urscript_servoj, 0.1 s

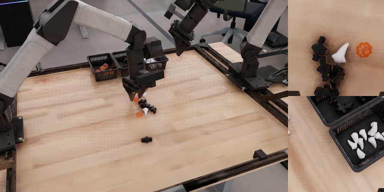R joints -26 73 46 -31 0 0, 151 -224 120, 29 46 -84, 84 -54 0, 38. L joints 0 137 108 -60 14 84, 47 8 19, -23 -4 -97, -20 98 1, 32. Camera -727 264 595, 77 -29 -57, -35 -94 0
servoj([-0.4615, 1.2655, 0.8004, -0.5324, 0.0021, 0.0017]) # right
rq_move(125) # right
servoj([0.0023, 2.3826, 1.8769, -1.0459, 0.2392, 1.4605]) # left
rq_move(146) # left

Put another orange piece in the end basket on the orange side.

rq_move(121) # right
servoj([0.0027, 2.3745, 1.8626, -1.0334, 0.2410, 1.4609]) # left
rq_move(255) # left
